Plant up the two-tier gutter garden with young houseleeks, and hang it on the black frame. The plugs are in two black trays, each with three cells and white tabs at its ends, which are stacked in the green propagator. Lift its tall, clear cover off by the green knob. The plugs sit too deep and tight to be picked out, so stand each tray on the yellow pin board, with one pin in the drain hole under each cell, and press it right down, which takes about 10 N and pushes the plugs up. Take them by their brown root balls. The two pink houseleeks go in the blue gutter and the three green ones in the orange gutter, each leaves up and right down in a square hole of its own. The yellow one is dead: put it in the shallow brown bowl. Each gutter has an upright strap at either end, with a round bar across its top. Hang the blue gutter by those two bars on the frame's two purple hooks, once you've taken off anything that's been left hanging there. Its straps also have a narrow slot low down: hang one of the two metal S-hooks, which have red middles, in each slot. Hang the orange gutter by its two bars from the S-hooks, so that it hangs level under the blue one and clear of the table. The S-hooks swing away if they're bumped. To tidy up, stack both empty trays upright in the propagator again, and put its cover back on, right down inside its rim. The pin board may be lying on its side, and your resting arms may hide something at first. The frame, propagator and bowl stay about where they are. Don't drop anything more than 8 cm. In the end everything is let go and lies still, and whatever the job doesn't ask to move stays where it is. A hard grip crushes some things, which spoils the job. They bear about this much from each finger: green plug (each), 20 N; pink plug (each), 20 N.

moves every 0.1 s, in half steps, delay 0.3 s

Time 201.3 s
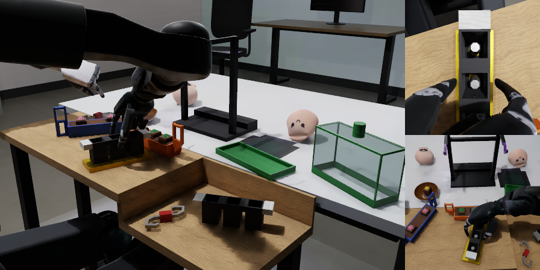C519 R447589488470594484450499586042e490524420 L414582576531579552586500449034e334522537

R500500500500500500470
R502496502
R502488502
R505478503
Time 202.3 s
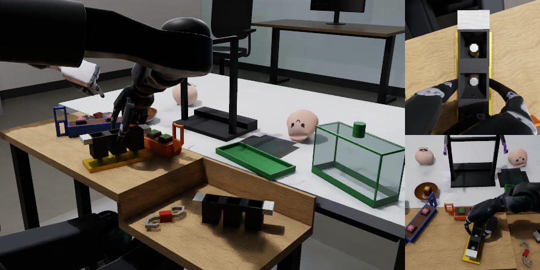C519 R447584489470594483450499586035e490522420 L414582576531579552586500449034e334522537

R505456505
R504472501
R502482502
R502488502
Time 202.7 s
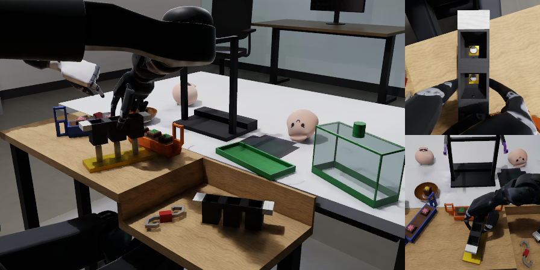C519 R448577489469594483450499586035e491518419 L414582576531579552586500449034e334522537

R500490502
R500492502
R502492502
R502492502
R500494500
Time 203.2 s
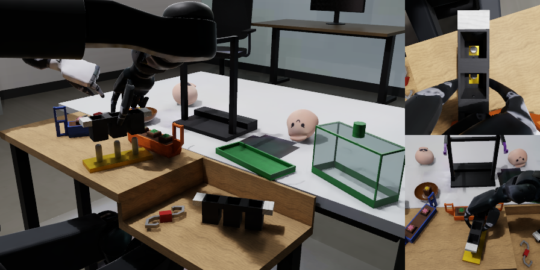C519 R448575489470594483450499586035e492516419 L414582576531579552586500449034e334522537

hold
hold
hold
hold
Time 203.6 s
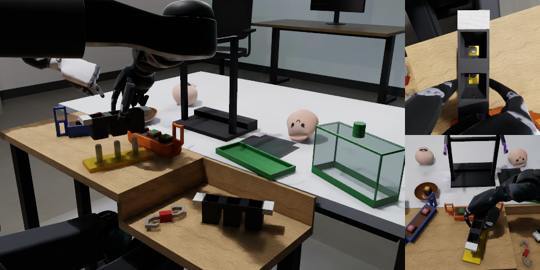C519 R448574489469594483450499587035e492515419 L414582576531579552586500449034e334522537

R521492494500510500490
R543482489498520500490
R564474483498528500490
R576470479498530500490
R568474481498528500490
R570476480498528500490
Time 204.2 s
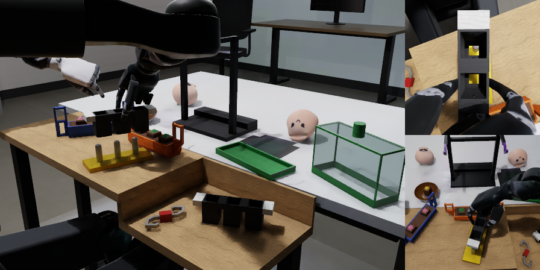C519 R452572488467593485457500590035e493514416 L414582576531579552586500449034e334522537

R572474480498530500490
R570474480500528500490
R572480484500528498490
R577486489498532498490
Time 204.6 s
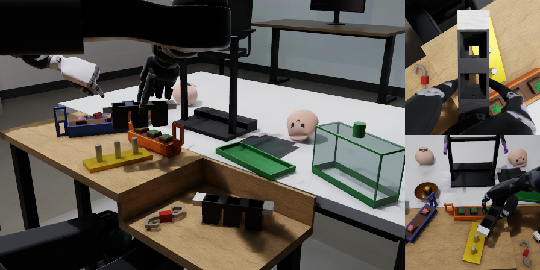C519 R464567484464593490475501597035e496510407 L414582576531579552586500449034e334522537

R570490492498528500490
R571496498500528500490
R573504502500530498490
R569508503500528498490
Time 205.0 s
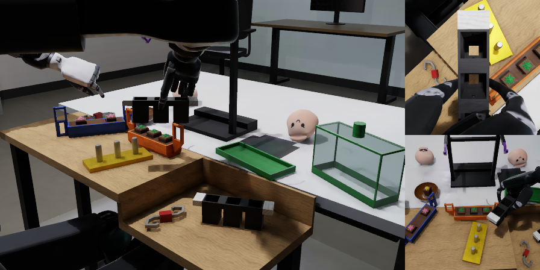C519 R477563481462593496494502600035e498507400 L414582576531579552586500449034e334522537

R567510503500528500490
R572512504498530500490
R567514503498528500490
R565516503500530498490
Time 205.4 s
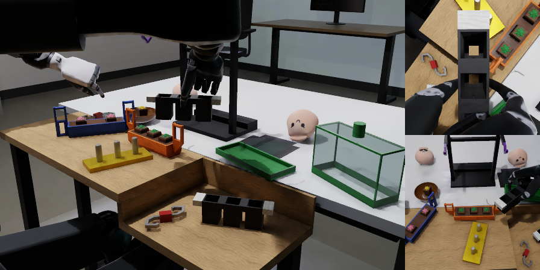C519 R489563482463593503513502599035e499507397 L414582576531579552586500449034e334522537

R568522505500534498490
R553522503498526500490
R547532502500526500490e498504511
R553540501502534498490e498508512
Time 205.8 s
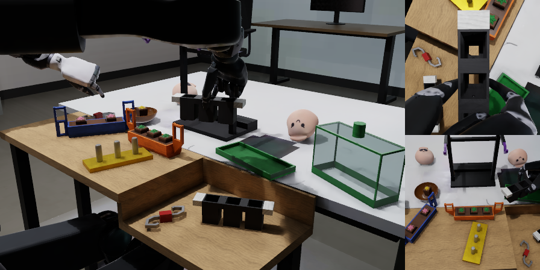C519 R503564482466593510534502594035e499508397 L414582576531579552586500449034e334522537

R538528500499524496490
R535528502500524498490
R545540503502532498490
R533534501500522498490
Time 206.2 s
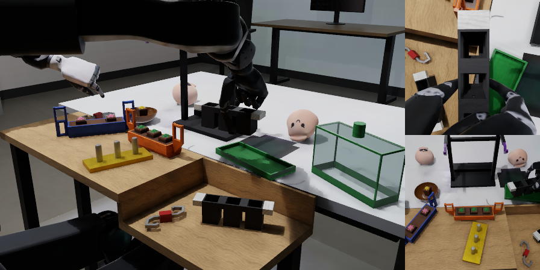C519 R514570481470594517553502585035e498509399 L414582576531579552586500449034e334522537

R531524505499520496490e493484532
R535516513503524495490e492482538
R535516513501520494490
R521512519503514495490
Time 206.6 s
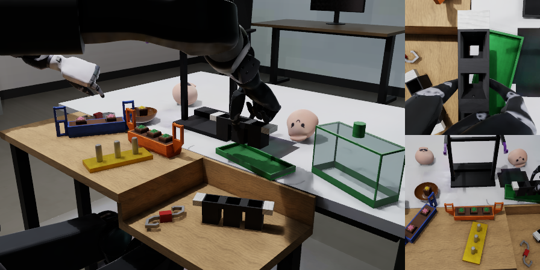C519 R521577480473594522568502574035e498509401 L414582576531579552586500449034e334522537

R517518515502512498490
R512524508500510498490
R509522507500508498490e490500528
R505518505500506498490e492494528
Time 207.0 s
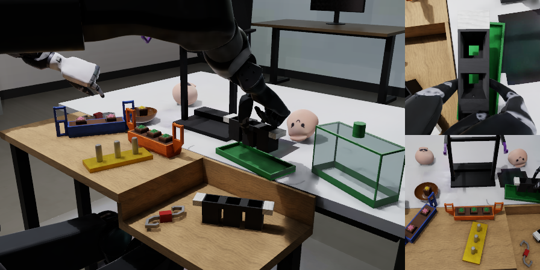C519 R527580481479594527577499563035e497508407 L414582576531579552586500449034e334522537

R500510514
R498500525504500497490
R497510517
R496514513
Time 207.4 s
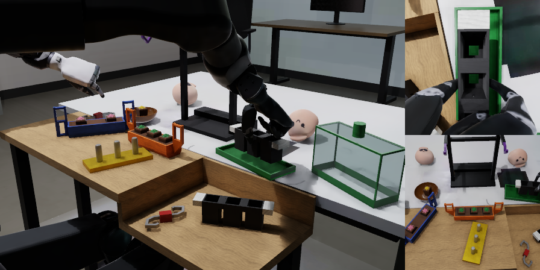C519 R529585480481594527582500558035e495509410 L414582576531579552586500449034e334522537

R497512507e491494522
R496508503e493490517
R497496509
R499488516
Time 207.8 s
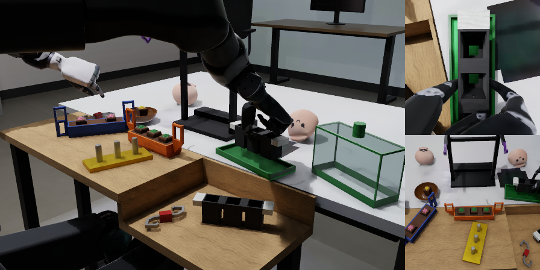C519 R529585483482594528582499557035e495509413 L414582576531579552586500449034e334522537

R497496509
hold
hold
hold
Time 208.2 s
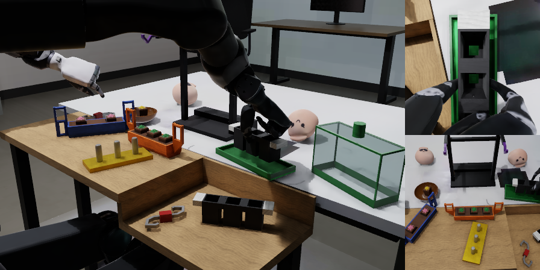C519 R529586483481594528582499557035e494508415 L414582576531579552586500449034e334522537

hold
hold
R498504502
R497508505
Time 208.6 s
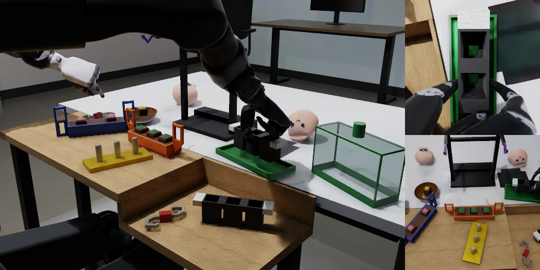C519 R529586484482594528582498558035e494508415 L414582576531579552586500449034e334522537

R495514505498502502490
R494518503e490498524
R494516501e490492524
R495508507
R497502517
R497508507
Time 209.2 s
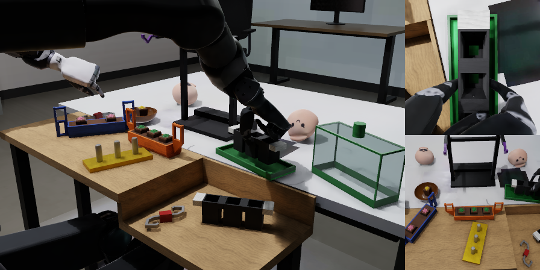C519 R529589483481594527582500557035e493508417 L414582576531579552586500449034e334522537

R496514501
R498514498e491500518
R498514498e492498515
R497502505
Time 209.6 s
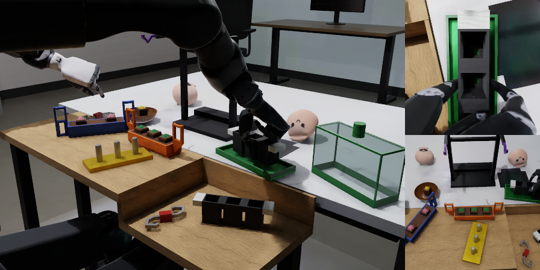C519 R528589485482594528582498558035e492509419 L414582576531579552586500449034e334522537

R496504503
R500504498
R499504496
R499504496
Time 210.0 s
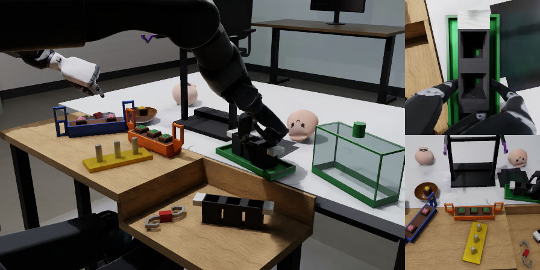C519 R528591485481594529582499557035e491509421 L414582576531579552586500449034e334522537

R501502496
R502502498
hold
R500502498500500502520
R500500498500500502520
R502500500500500500516
R500500500500498500505
hold
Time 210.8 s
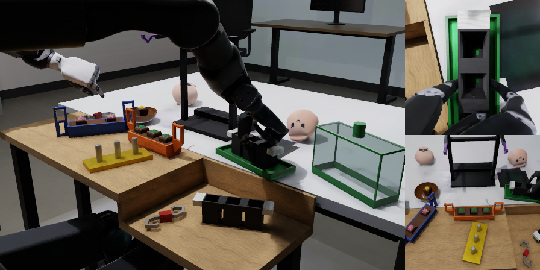C519 R528591485481594528582499557038e491509421 L414582576531579552586500449034e334522537

hold
hold
R500484500
R500468500
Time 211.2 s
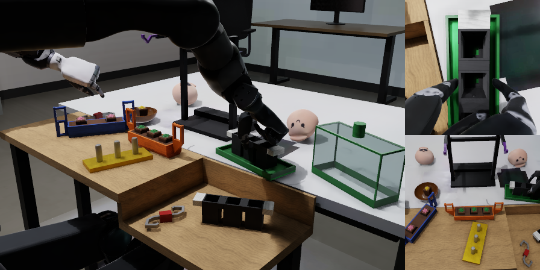C519 R528591485481594528582499557044e491508421 L414582576531579552586500449034e334522537

R504450485499496496500
R508438474499492492500
R512440451497484484500e510428462
R512446437497478480500e512430449
R507460456500486488500
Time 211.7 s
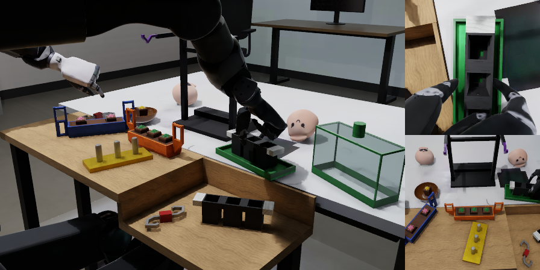C519 R526586484480594526580500560044e492504419 L414582576531579552586500449034e334522537

R503474455501486492500
R494490438496476490500
R492496439495480493500
R490504441497484496500e516498439
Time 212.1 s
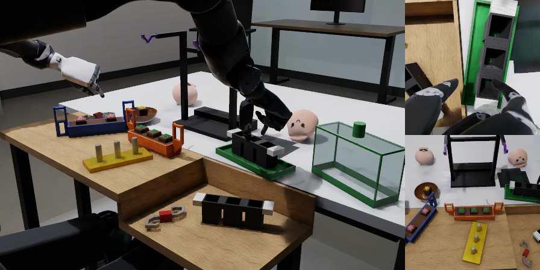C519 R527580474486597521571495570044e494494412 L414582576531579552586500449034e334522537

R482514442497478496500e517510434
R482528428496480499500
R481546420494484503506
R475546433496480503506
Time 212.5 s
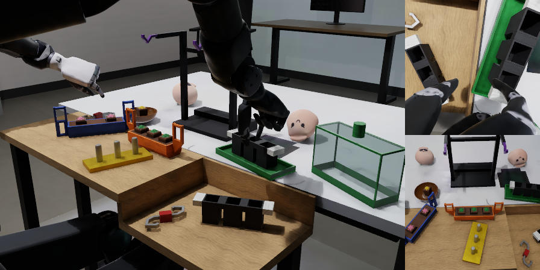C519 R524579465489598516556493582044e496491404 L414582576531579552586500449034e334522537

R473548438496480503505e511536443
R483534456496488503500e510532450
R488538453497494505506
R488542453496492503506
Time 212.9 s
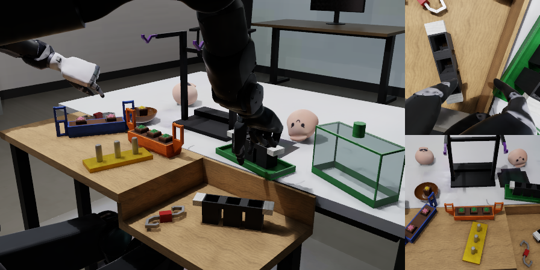C519 R520586454487599511542495591047e498494395 L414582576531579552586500449034e334522537

R484538462496490503505
R487532468498492502500
R490524477498492500500e502522477
R495516483e503518479
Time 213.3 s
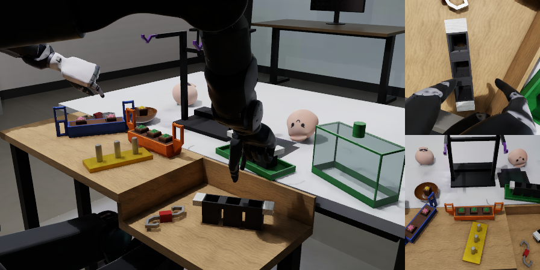C519 R516592447485598508534497594050e499499389 L414582576531579552586500449034e334522537

R499518482
R499518484498500500500
R496518488498498500500
R496518490500496500500
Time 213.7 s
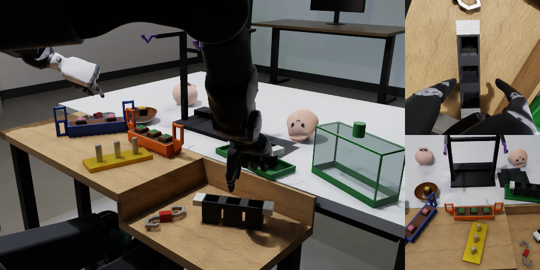C519 R514596445484598507528497596050e499502386 L414582576531579552586500449034e334522537

R495518493
R494518491500498502500
R495512495
R497506496
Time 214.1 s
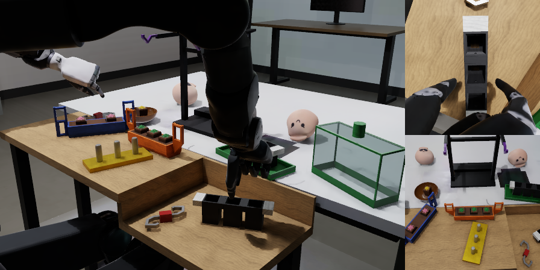C519 R514598442484599506527498596050e500504385 L414582576531579552586500449034e334522537

hold
hold
hold
hold
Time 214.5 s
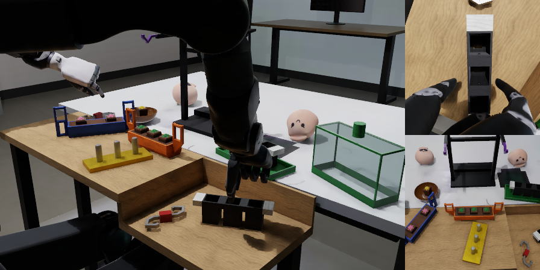C519 R514600441484598506527498596050e500505385 L414582576531579552586500449034e334522537

R498510502
R499518504
R497528507
R495534507
R495534507
R495534507
R495528509
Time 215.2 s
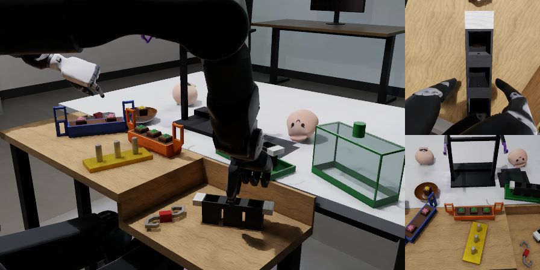C519 R514603442484599506527498596050e500508387 L414582576531579552586500449034e334522537

R495524507
R495512505500500500493
R496504503500500500493
hold
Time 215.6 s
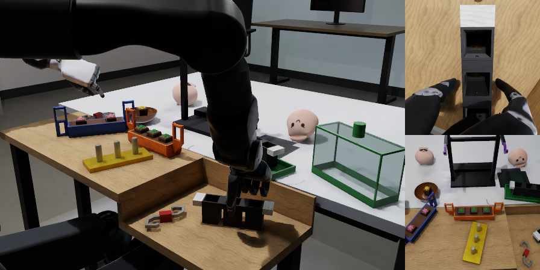C519 R514609443484599505526499597050e499512389 L414582576531579552586500449034e334522537

hold
hold
hold
R502500502500500500460
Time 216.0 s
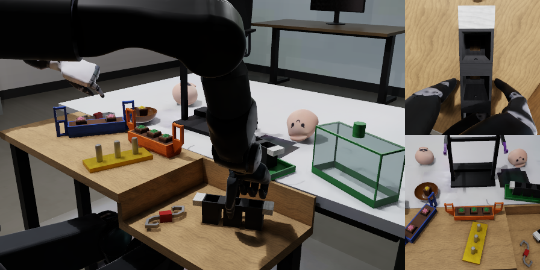C519 R514610443484599506526499597049e499513389 L414582576531579552586500449034e334522537

R502500502500500500460
R500500502500500500470
R500500500500500500470e501506492
R500500500500500500470e501504492
R503488495
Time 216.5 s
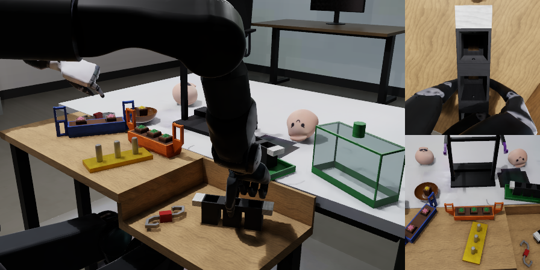C519 R514610443484599506526499597035e499514390 L414582576531579552586500449034e334522537

R503474495
R510448513500506498490
R521424529501512496490
R533402549505518493490
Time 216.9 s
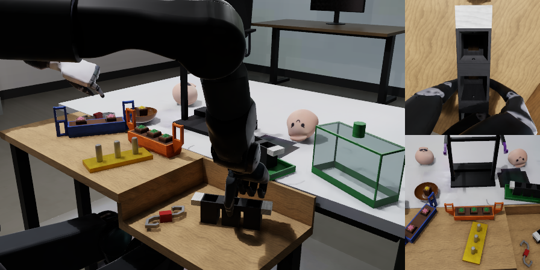C519 R513609443483598505526500597035e499513389 L414582576531579552586500449034e334522537

R538390561505520491490
R542386568504522489490
R541384574504524489490e493440519
R536390583505526491490
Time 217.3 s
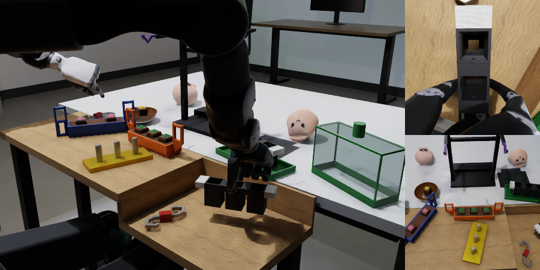C519 R516598446485599504536501593035e499505389 L414582576531579552586500449034e334522537

R533398588503530495490
R525420587502526498490
R517432590504522499490e479462581
R509450580504520499490e475468579
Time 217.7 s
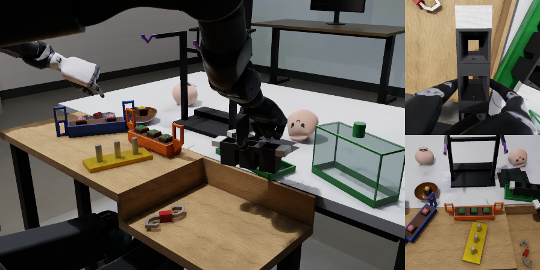C519 R524580457491599507555499584035e498495393 L414582576531579552586500449034e334522537

R504462586504518497490
R496474588506518499490
R492490576504516501490
R489492557502508500490
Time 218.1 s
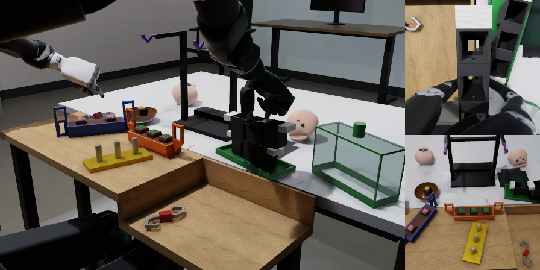C519 R528571469491599509570500571035e495489405 L414582576531579552586500449034e334522537

R490498548504506499490
R492504538504506501490
R493510532502506502490
R494512523500506502490e478502540
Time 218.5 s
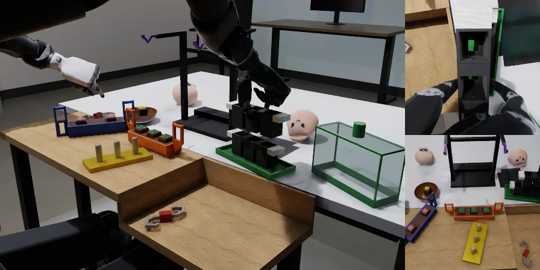C519 R528570479491599512578499563035e491489418 L414582576531579552586500449034e334522537

R493512521500504502490e478500538
R488504524
R488496528506498499490
R496504513
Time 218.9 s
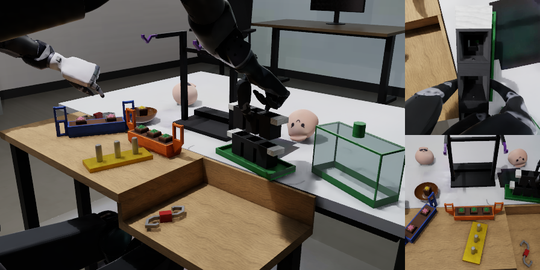C519 R529573482491599513582500557035e488490423 L414582576531579552586500449034e334522537

R499512506502502502490
R497508505e492502512
R495506505e492498512
R493498509
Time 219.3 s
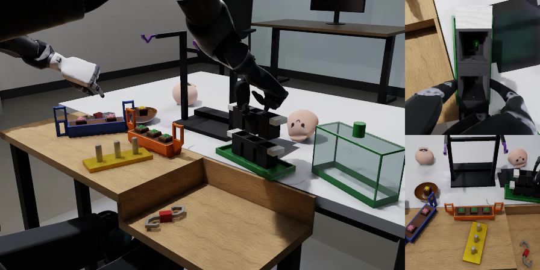C519 R529573484493599514582498557035e486491426 L414582576531579552586500449034e334522537

R490490516
R494492511
R496494511
R497496507
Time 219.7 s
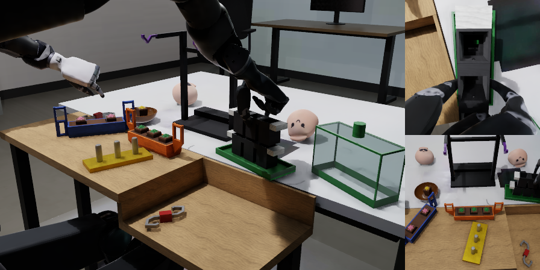C519 R529575483492599513583499556035e486492428 L414582576531579552586500449034e334522537

R496498503
hold
hold
hold
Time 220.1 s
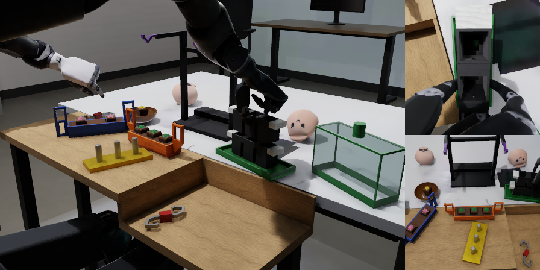C519 R528574485492599514582499557035e486491428 L414582576531579552586500449034e334522537

hold
R500502500
R500504500
R498510500
R498514500498500502490
R498518500
R498520498
R497518496
R497518496
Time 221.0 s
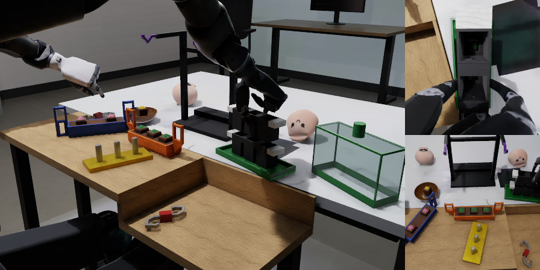C519 R528574485492599515582498557035e486492428 L414582576531579552586500449034e334522537

R500516498
R500512500
R500510498
R500506500
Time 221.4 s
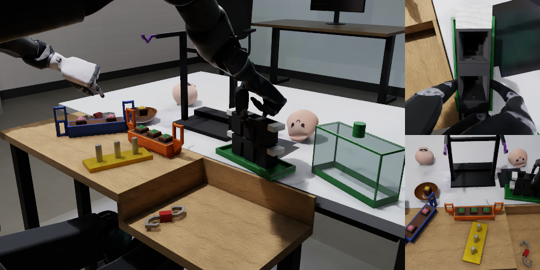C519 R528577485491599514582499557035e486493428 L414582576531579552586500449034e334522537

R500506498
R500506498
R502506498
R500504498
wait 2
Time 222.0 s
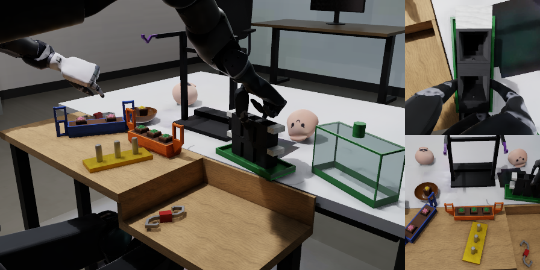C519 R528578485491599514582499557035e486494429 L414582576531579552586500449034e334522537

hold
R500502500500500500520
R500502500500500500520
R500502500500500500516
R500500500500500500505
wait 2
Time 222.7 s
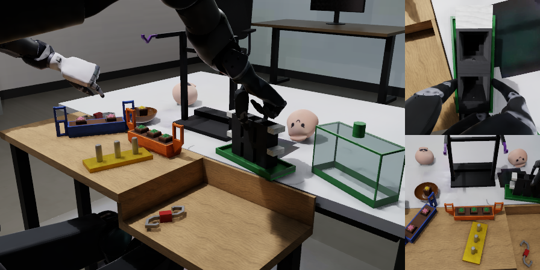C519 R528578485491599514582499557043e486494429 L414582576531579552586500449034e334522537

hold
R498482498
R495468495
R502446486504506499500
R517426479510512498500
R535418466516522497500
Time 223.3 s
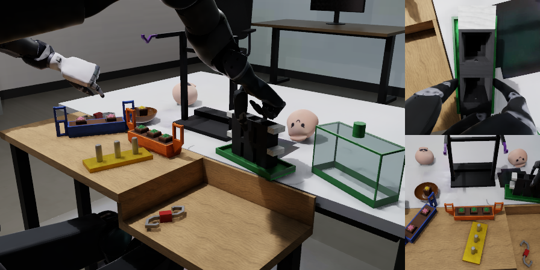C519 R527578485490599514582500558044e486493428 L414582576531579552586500449034e334522537

R549418455520530497500
R560420443524534496500
R561422441524536498500
R563436439522536500500e509462446
